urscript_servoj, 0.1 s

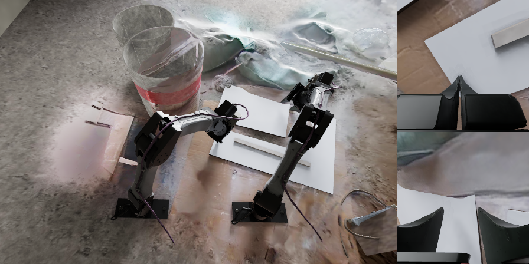R joints -30 145 127 -45 -29 10, 527 -430 31, 58 23 -78, -37 -78 -51, 58. L joints -45 115 81 -31 -1 -1, 311 -77 26, 30 -29 -91, -69 -72 0, 0. Camera -187 -4 896, 53 2 -85, 3 -100 -1
servoj([-0.5227, 2.5348, 2.2115, -0.7780, -0.5070, 0.1757]) # right
rq_move(85) # right
servoj([-0.7834, 2.0099, 1.4054, -0.5365, -0.0122, -0.0125]) # left
rq_move(255) # left

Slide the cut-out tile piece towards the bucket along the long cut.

servoj([-0.4825, 2.5204, 2.1596, -0.7746, -0.5604, 0.2110]) # right
rq_move(87) # right
servoj([-0.7947, 2.0357, 1.3979, -0.5200, 0.0013, -0.0024]) # left
